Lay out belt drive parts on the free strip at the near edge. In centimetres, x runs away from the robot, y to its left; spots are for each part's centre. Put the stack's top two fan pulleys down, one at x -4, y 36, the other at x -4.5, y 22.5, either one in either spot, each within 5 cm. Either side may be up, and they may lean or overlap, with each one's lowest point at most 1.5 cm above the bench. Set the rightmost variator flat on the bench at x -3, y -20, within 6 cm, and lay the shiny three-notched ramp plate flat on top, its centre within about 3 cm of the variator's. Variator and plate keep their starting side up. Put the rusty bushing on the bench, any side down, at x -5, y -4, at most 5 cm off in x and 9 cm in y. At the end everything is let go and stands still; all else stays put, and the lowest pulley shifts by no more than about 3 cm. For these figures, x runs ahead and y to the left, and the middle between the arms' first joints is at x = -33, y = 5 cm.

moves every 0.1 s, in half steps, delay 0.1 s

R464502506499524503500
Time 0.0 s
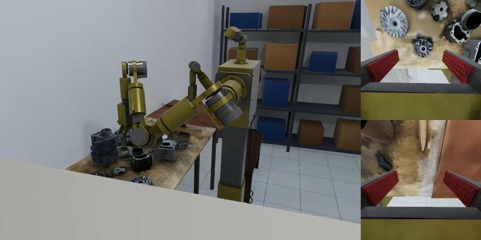C520 R520667733500600500534500594085e564637727 L439641535500600501537499593084e460613496

R429502518497548508500 L504502499
R421502519497552508500 L504502499
R421504519496552506500
R421508519497550508500
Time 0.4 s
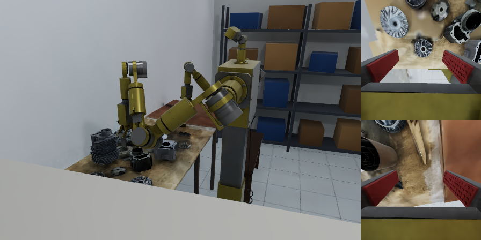C520 R503668735495600498567505574085e559634724 L439641535500600501537499593084e460613496

R425510517497552508500e475480491
R428518514496552506500
R431524515496552506500
R435530509496552506500
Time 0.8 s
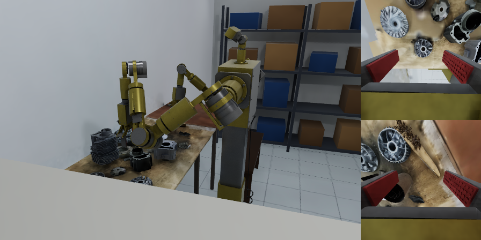C520 R487673737488599499590511542085e554631720 L439641535500600501537499593084e460613496

R436538506497550508500
R440546507497550508500
R444552505496552506500
R445554503496552506500
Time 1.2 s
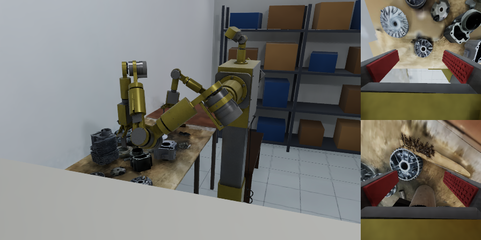C520 R472682737482598502598518503085e551631713 L439641535500600501537499593084e460613496

R444556501496550506500
R471532503499526503500e499496503
R498506505e504500516
R503498512
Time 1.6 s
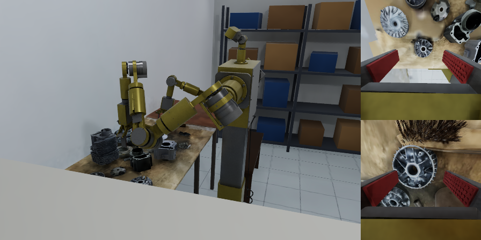C520 R465690736480598503596520482085e549631710 L439641535500600501537499593084e460613496

R502498510
R500498511
R500498511
R500498506
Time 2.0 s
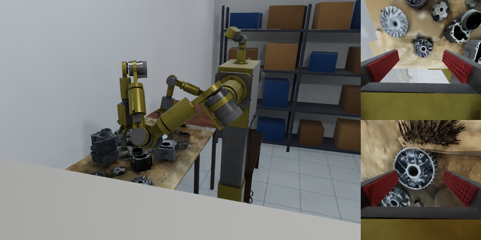C520 R465690736480598504596520481085e550631710 L439641535500600501537499593084e460613496

hold
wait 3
R500514500500502504500
R499528498501502508500
R499532498503500507500
